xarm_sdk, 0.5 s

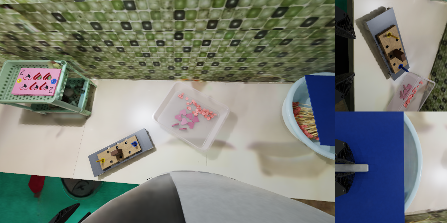R 304 -558 152, 2 35 -94, 100 0 2, 14. L -80 343 139, 66 -38 -64, -16 -91 38, 60. Camera 144 44 607, 26 8 -96, 6 -100 -6
right.set_servo_cartesian([304.0, -557.6, 152.4, 178.8, -20.7, 90.3])
right.set_gripper_position(129)
left.set_servo_cartesian([-80.0, 343.1, 138.9, 149.3, -41.7, 11.6])
left.set_gripper_position(551)

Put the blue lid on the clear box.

right.set_servo_cartesian([306.8, -557.4, 200.5, 178.3, -20.6, 96.6])
right.set_gripper_position(0)
left.set_servo_cartesian([-79.9, 343.0, 138.9, 149.2, -41.8, 11.5])
left.set_gripper_position(555)
